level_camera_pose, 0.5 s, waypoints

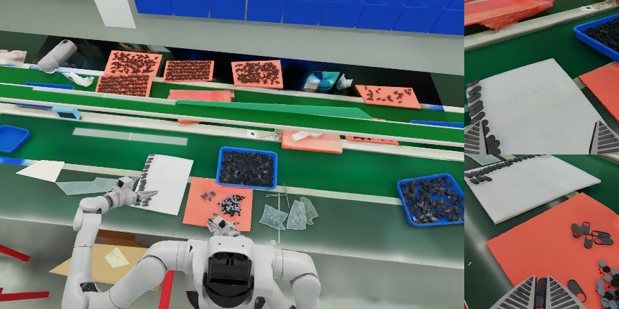R -73 1364 382, -49 69 54, 73 0 68, 9. L -391 1273 532, 41 69 60, 83 0 -56, 119. Camera 1424, 2 87 49, 100 -3 0
R482841345451569554573500568009 L402818383541569560583500444119

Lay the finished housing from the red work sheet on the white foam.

R442840362435568534546499589000
